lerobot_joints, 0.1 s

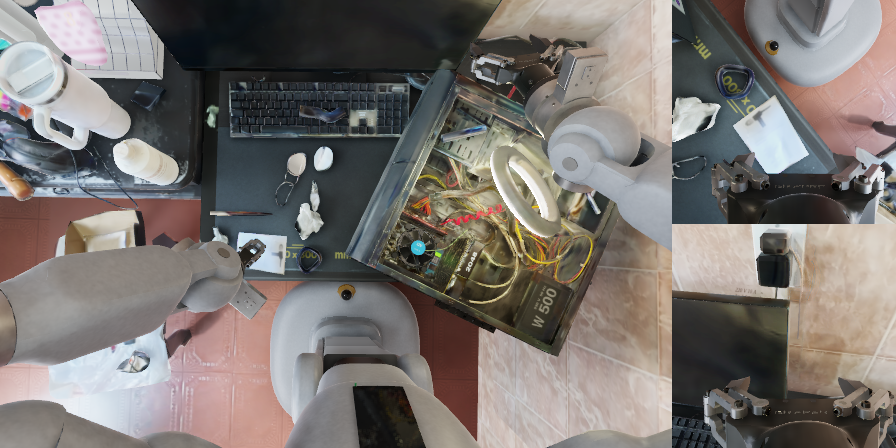R joints -121 -45 67 106 128 -3 29, 657 -221 312, 80 12 -59, 16 -99 1, 102. L joints 112 56 -35 -135 -30 17 24, 245 248 113, -1 0 -100, -78 63 1, 94. Camera 295 74 971, 5 -2 -100, 2 -100 2
{"right_j1.pos": -120.8, "right_j2.pos": -45.2, "right_j3.pos": 67.2, "right_j4.pos": 105.7, "right_j5.pos": 127.8, "right_j6.pos": -3.0, "right_j7.pos": 29.3, "right_grip.pos": 100, "left_j1.pos": 111.6, "left_j2.pos": 56.4, "left_j3.pos": -35.1, "left_j4.pos": -135.1, "left_j5.pos": -29.7, "left_j6.pos": 17.4, "left_j7.pos": 23.9, "left_grip.pos": 92}

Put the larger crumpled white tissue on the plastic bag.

{"right_j1.pos": -120.8, "right_j2.pos": -45.2, "right_j3.pos": 67.2, "right_j4.pos": 105.7, "right_j5.pos": 127.8, "right_j6.pos": -3.0, "right_j7.pos": 29.3, "right_grip.pos": 100, "left_j1.pos": 114.3, "left_j2.pos": 59.7, "left_j3.pos": -42.3, "left_j4.pos": -132.0, "left_j5.pos": -33.5, "left_j6.pos": 17.7, "left_j7.pos": 26.2, "left_grip.pos": 93}
